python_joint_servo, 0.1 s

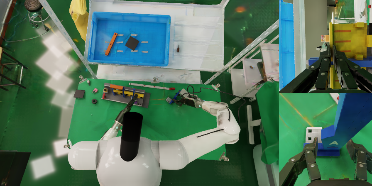R joints 92 -23 -108 52 -12 -49 -21, 412 -344 46, 41 49 -77, 77 -64 0, 53. L joints -23 66 61 -70 -43 50 -153, 396 -28 144, 85 -53 0, -1 -1 -100, 5. Camera 40 -42 1347, 30 -1 -95, -1 -100 1
right.servo_j([1.597, -0.402, -1.884, 0.899, -0.208, -0.856, -0.361])
right.gripper.move(0.053)
left.servo_j([-0.409, 1.159, 1.059, -1.222, -0.748, 0.880, -2.669])
left.gripper.move(0.005)

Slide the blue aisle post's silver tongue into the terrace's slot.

right.servo_j([1.588, -0.413, -1.879, 0.866, -0.197, -0.883, -0.368])
right.gripper.move(0.012)
left.gripper.move(0.000)
